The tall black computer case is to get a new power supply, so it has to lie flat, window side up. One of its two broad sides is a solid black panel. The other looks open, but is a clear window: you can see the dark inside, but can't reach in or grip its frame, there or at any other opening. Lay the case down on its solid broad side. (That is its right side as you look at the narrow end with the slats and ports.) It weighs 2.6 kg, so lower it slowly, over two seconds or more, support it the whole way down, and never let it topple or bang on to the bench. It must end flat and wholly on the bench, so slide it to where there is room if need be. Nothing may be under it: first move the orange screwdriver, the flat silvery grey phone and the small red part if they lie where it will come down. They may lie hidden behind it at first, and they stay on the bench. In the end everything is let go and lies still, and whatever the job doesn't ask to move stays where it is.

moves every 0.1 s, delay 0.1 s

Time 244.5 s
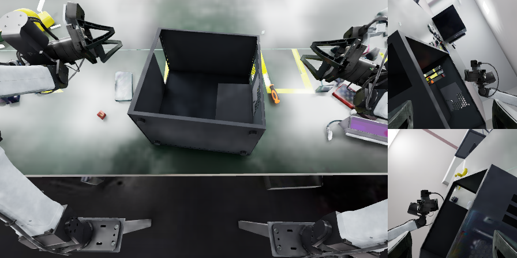C564 R580578345417498556526587541070 L452577359593497535515413453069

hold
hold
hold
hold
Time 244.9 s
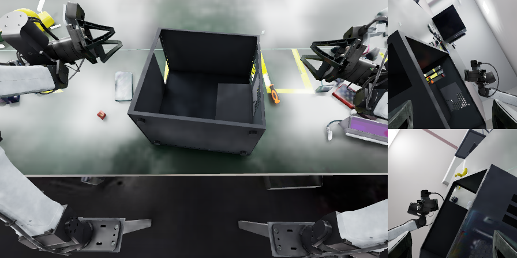C564 R580578345417498556526587541070 L452577359593497535515413453069

hold
hold
hold
hold
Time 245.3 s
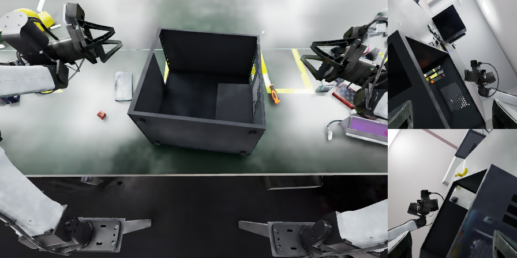C564 R580578345417498556526587541070 L452577359593497535515413453069

hold
hold
hold
hold
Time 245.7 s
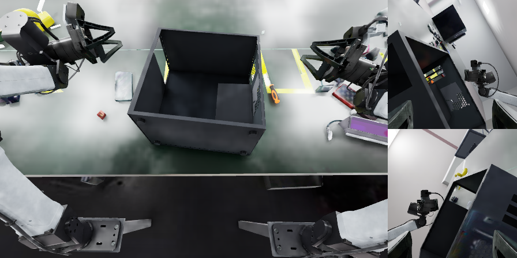C564 R580578345417498556526587541070 L452577359593497535515413453069

done
